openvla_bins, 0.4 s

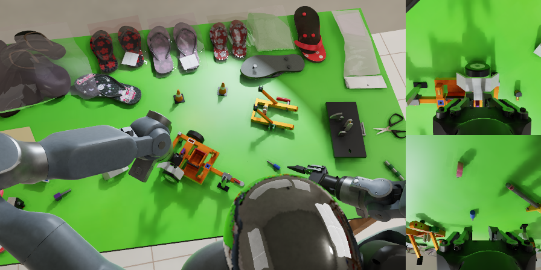R 256 111 1232, -68 -19 71, -58 73 -36, 28. L -85 76 1189, 12 23 97, -87 -44 22, 16. Camera 1206, 0 -44 -90

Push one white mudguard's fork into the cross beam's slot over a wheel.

129 129 139 130 123 131 68 128 129 128 128 128 128 0
